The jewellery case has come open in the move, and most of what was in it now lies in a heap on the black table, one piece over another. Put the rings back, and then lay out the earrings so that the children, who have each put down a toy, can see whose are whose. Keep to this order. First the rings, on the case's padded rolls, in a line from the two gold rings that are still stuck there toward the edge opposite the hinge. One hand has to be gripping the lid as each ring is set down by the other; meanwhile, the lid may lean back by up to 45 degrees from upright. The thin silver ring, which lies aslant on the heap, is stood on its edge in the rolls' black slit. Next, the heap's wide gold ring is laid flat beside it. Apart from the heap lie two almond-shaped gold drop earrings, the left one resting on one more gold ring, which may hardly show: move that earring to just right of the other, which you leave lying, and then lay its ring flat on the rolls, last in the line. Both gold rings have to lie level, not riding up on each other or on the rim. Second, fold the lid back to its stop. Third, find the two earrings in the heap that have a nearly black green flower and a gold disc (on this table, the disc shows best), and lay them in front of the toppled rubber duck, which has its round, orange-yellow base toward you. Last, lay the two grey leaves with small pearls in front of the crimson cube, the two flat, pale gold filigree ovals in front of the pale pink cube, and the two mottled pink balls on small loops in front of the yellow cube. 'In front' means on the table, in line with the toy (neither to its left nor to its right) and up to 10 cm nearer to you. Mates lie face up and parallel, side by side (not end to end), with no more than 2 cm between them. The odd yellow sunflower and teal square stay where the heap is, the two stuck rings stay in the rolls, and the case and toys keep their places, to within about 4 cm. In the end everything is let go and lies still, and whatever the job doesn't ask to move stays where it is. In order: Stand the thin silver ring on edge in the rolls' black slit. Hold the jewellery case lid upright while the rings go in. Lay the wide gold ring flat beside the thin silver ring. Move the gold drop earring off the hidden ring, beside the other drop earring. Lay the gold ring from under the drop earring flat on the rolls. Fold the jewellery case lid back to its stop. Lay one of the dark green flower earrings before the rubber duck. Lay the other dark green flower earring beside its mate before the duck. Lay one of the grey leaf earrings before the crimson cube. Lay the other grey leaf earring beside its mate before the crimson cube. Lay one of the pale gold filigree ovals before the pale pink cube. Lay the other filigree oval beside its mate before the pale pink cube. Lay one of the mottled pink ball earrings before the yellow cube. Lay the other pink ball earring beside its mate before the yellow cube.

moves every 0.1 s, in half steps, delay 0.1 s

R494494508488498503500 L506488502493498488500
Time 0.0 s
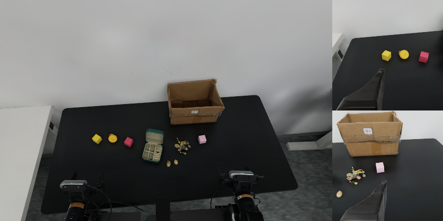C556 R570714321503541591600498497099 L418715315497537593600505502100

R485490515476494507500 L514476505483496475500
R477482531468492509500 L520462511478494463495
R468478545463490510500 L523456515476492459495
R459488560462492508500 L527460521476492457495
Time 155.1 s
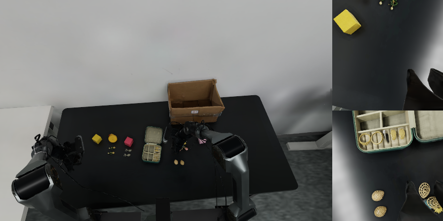C556 R509752362468594507525502597032 L394739335520598507538499408023

R544504510502512498500
R542506510502510498500
R536504510502510498500
R526500507502506500500
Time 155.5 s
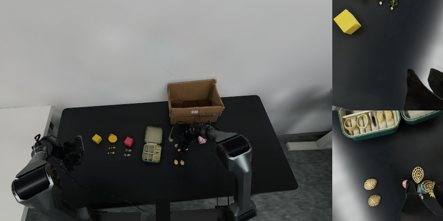C556 R517754364469595509532501595032 L394739335520598507538499408023

R510502504
R498506504
R492508504
R490514504
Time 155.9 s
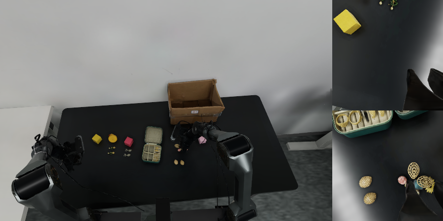C556 R519755365469595511534500594032 L394739335520598507538499408023

R488516503
R486512505
R486504505
R488500505
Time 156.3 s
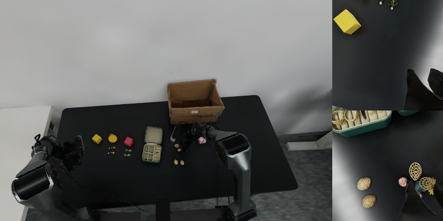C556 R519757365470595510535501594032 L394739335520598507538499408023

R492498504
R492498504
R492498504
R492498504
R494498504
R496498502
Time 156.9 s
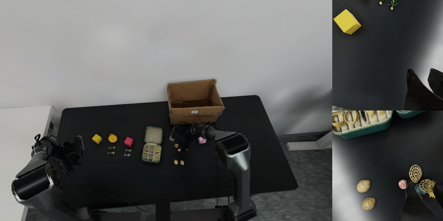C556 R518757365470595511534501594032 L394739335520598507538499408023

hold
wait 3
R492510502498502498500
R486518503498504498500
R482522503
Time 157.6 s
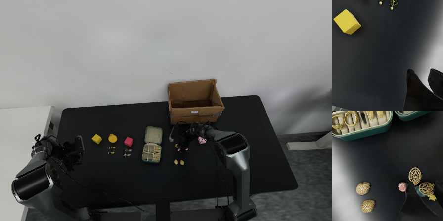C556 R516758366470595511534500594032 L394739335520598507538499408023

R488518503500506500500
R494516504
R496514506
R494514504
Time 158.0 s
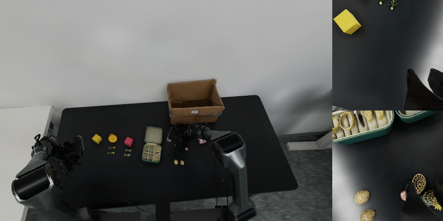C556 R514761366470595511535500594032 L394739335520598507538499408023

R494516504
R494510504
R496508504
R496506502
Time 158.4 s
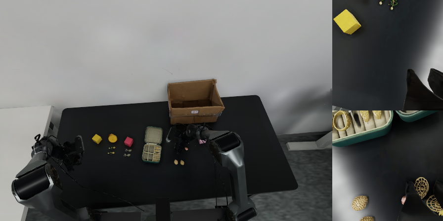C556 R514763366470595511536501593032 L394739335520598507538499408023

R498506502
R500506500
R500506498500500500495
R500506498500500500495
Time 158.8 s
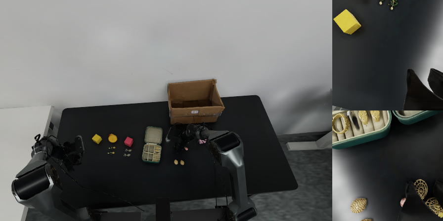C556 R513763367470595512536500593032 L394739335520598507538499408022

R500506496498500500494
R500506496498500498494
R502504494498500498494
R502504494498500500494
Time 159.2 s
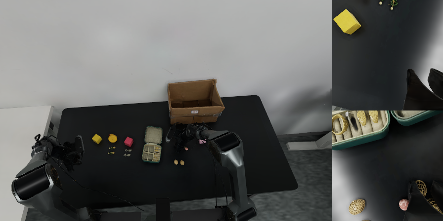C556 R513763368470595512536499593025 L394739335520598507538499408022

R502504494498500500494
R502504494498500498494
R502504494496500500494
R502504494498500500494
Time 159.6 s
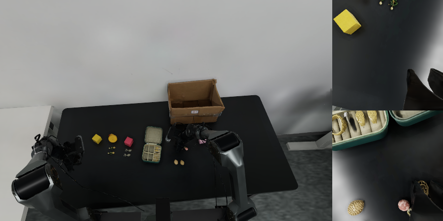C556 R513764368470594513536499593018 L394739335520598507538499408022

R500504494498500500495
R502504494498500500495
R502502496498500500507
R502502496
R502502496
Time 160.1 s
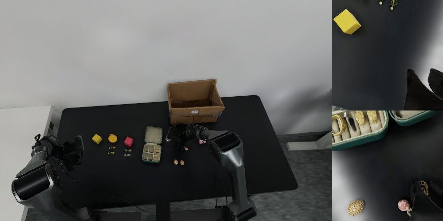C556 R513764368470594513536499593017 L394739335520598507538499408022

R500502496
R500502496
R502502496
R502502496
R500502496
R502502496
hold
R502492498
R500480498
R500482496
R500482502
R500484508
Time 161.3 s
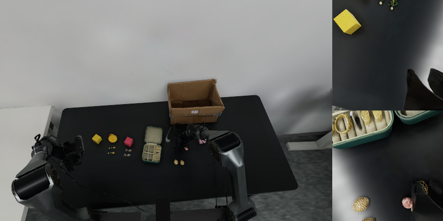C556 R513763366470595510536502593016 L394739335520598507538499408022

R499484512
R499484512506500500500
R499484514506500500500
R497484514
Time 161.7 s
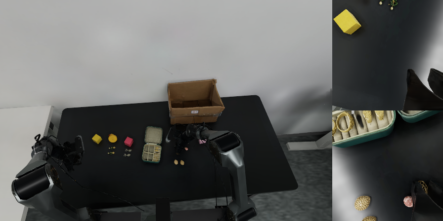C556 R513763366470595509536502593016 L394739335520598507538499408022

R497486514506502500507
R497488512
R496490510
R496494508504500500507
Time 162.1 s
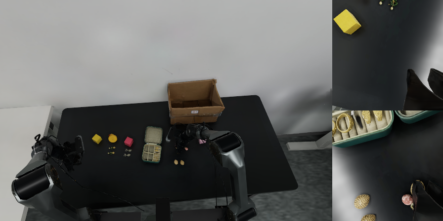C556 R514762366471595510536501593013 L394739335520598507538499408022

R496496506
R498498504
R498498504502500502507
R498498506
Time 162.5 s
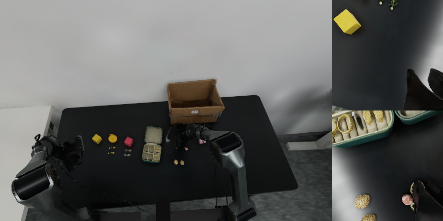C556 R513762366471595510536501593011 L394739335520598507538499408022

R498498504
R500498504500500500507
R500498504
R500498504
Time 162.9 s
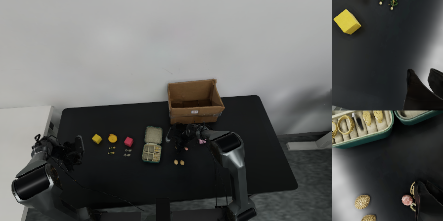C556 R513762366470595511536501593008 L394739335520598507538499408022

R500500500500500500507
hold
hold
R502502498500500500507
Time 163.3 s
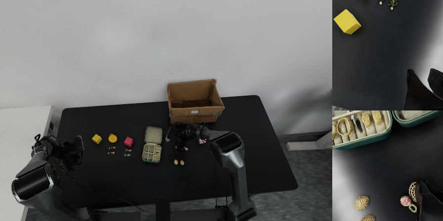C556 R513761367470595511536500593005 L394739335520598507538499408022

hold
hold
R500502498500500500507
hold
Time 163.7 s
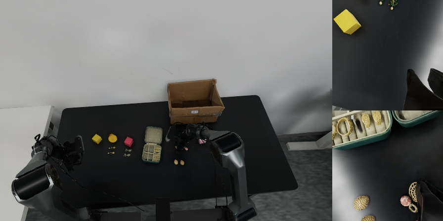C556 R513761367470595511536500593003 L394739335520598507538499408022

hold
R500502498500500500507
R500502498
hold
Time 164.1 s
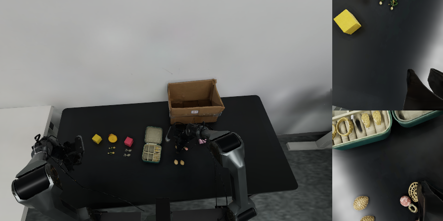C556 R513761367470595511536500593000 L394739335520598507538499408022

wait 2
R506500494
R510500490
R510498492
R510498494
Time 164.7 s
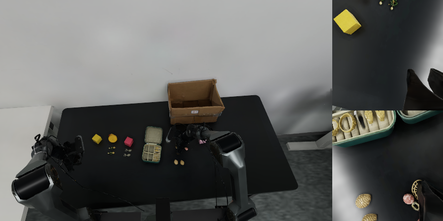C556 R514762365470595511536501593000 L394739335520598507538499408022

R512498495
R512500497
R510504498
R506508502
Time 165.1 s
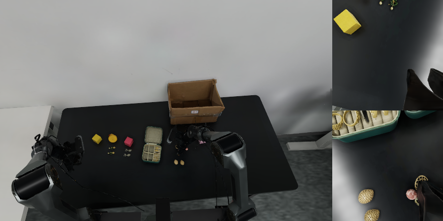C556 R515762364470595511535500594000 L394739335520598507538499408022

R506506502
R506504502
R506504500
R506504500
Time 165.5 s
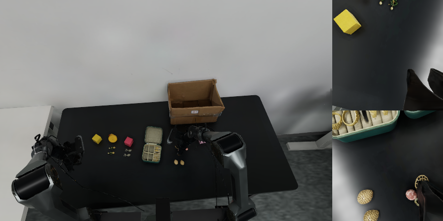C556 R515762364470595512535500594000 L394739335520598507538499408022

R506504500
R506504500
R504504500
R502504500
hold
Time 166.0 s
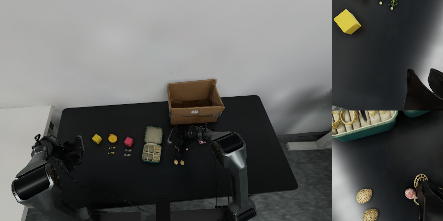C556 R515762364470595512536500593000 L394739335520598507538499408022

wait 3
R498504502
R494504502
R490504504
R486504503
R482504503
R482504503
R478504501
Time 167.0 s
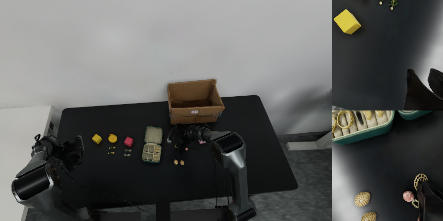C556 R514762366470595512537500593000 L394739335520598507538499408022

R478504501
R482504497
R486504495
R492492494498498500514
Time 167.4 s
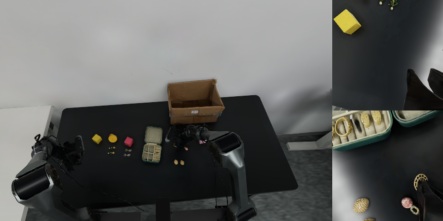C556 R513762367470594513537499593000 L394739335520598507538499408022

R494480492498498500507
R504474490498496500516
R515466489500496502513
R513468489500496502520
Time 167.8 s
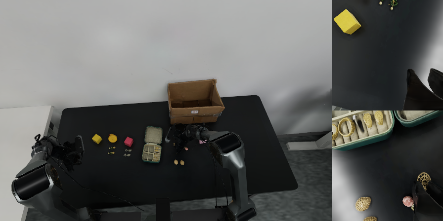C556 R513762366470595512537499593013 L394739335520598507538499408022

R510476492500498502513
R502482494500498502506
R500486494
R498488496
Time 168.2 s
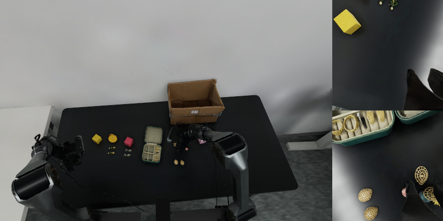C556 R515759365470595512537499593032 L394739335520598507539499408022

R496488498
R496488498
R496488496
R496490498
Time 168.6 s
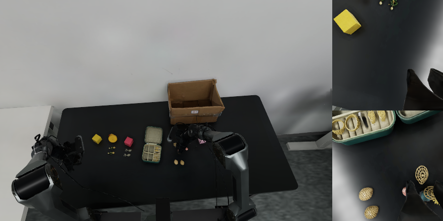C556 R515758365470595512536500593032 L394739335520598507539499408022

R498494498
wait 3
R498510508
R495518516500502500500
R493522520
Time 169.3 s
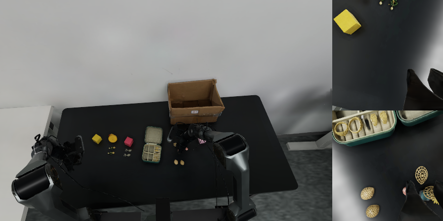C556 R515758365469594512536500593032 L394739335520598507539499408022

R495520522
R493518518
R493518516
R491520514
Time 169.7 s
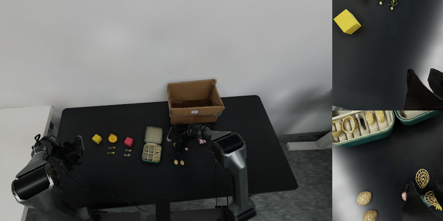C556 R514760366469595511536501593032 L394739335520598507539499408022

R491520514
R491514516
R491512516
R491510516
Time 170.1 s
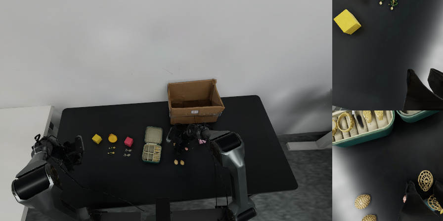C556 R514763366469595510536502593032 L394739335520598507539499408022

R491508514
R493506514
R495506512
R495506512
R495506512
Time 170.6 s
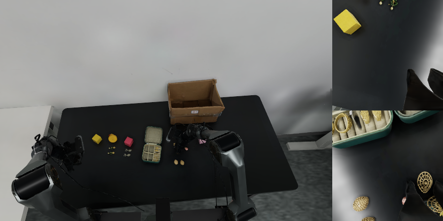C556 R513763367469595510537502593032 L394739335520598507539499408022

R496506508
R498506504
R498504500
R498504498
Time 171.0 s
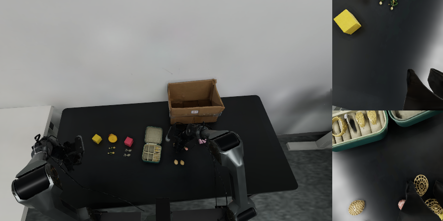C556 R513763368469594512537500593032 L394739335520598507539499408022

R500504498
R500504498
R500504496500502500495
R500504496500502500495
R500504496498500500495
R502504492498500500495
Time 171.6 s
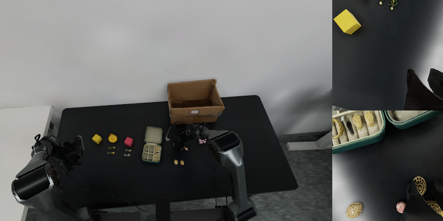C556 R512763369469594514538499593028 L394739335520598507539499408022

R502504492496500500495
R502502492498500500495
R502502492496500500495
R502502492498500500495
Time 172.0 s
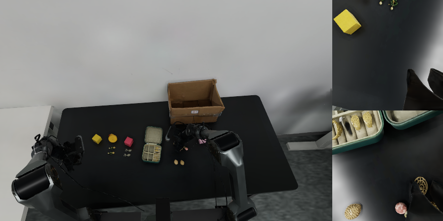C556 R512764369469594514538498593022 L394739335520598507539499408022

R502502492498500500495
R502502492498500500495
R502502494498500500495
R502502494498500500495
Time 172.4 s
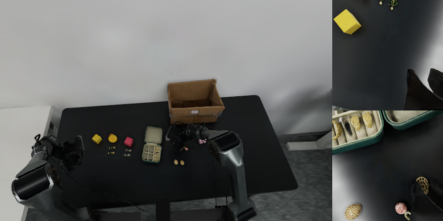C556 R512764369469594515538498592018 L394739335520598507539499408022

R502502494498498500495
R502502494498498500508
R502502496
R502502496
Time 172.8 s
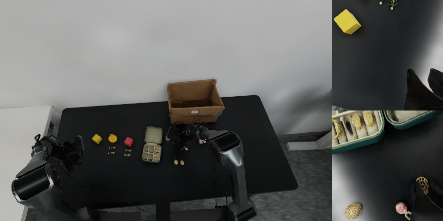C556 R512764369469594514538498593017 L394739335520598507539499408022

R502502496
R502502496
R500502496
R500502494
R500502496
R500502496498500500514
R500502496498500500514
R502502500500500498509
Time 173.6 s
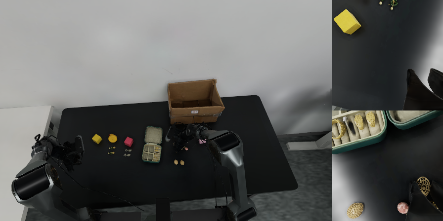C556 R512763368468594513537500593026 L394739335520598507539499408022

R502502504
R502502506
R504502508
R506502508
R504504508
R504504508
R504504508
R504504508
R504504508
R504504508
R504504508
R504504508
R504504508
R504504508
R504504508
R504504508
R504504508
R504504508
R502498504
R500492502
R504492506
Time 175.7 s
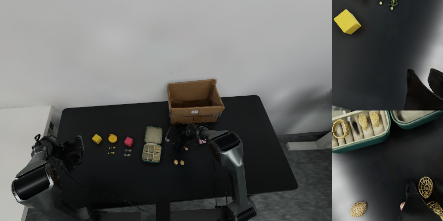C556 R512763368468594512537501593031 L394739335520598507539499408022

R505492512
R503496514
R501498514
R499502512
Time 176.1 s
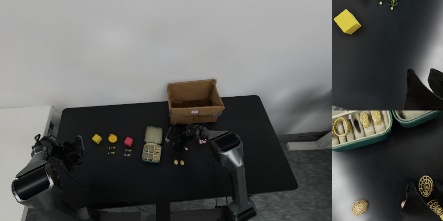C556 R512763367469594512536501593031 L394739335520598507539499408022

R499504512
R499504512
R501506514
R501506514
R501506512
R501506512
R501506514
R501506514
R501506512
R501506512
R501506514
R501506514
R501506512
R501496512506504500500
R502488510506504498500
R503486512510504496500
R505482514512504497500
R505484518512502499500
R501484522512502501500
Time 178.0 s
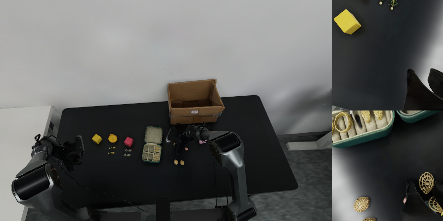C556 R513763366470595511537500593031 L394739335520598507539499408022

R497482524512502501500
R497484524512502501500
R497484524512502501500
R497484524512502501500
R497484524510502500500
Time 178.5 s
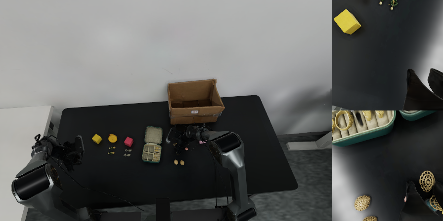C556 R514763365471595512537500593031 L394739335520598507539499408022

R497484522508502500500
R495486518506500502500
R493488514
R493490512
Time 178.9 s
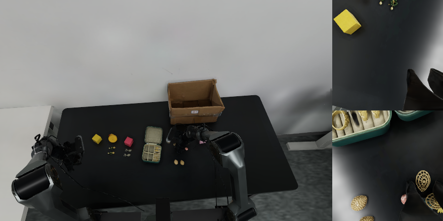C556 R514763366472595514537498593031 L394739335520598507539499408022

R496492510
R498496506
hold
hold
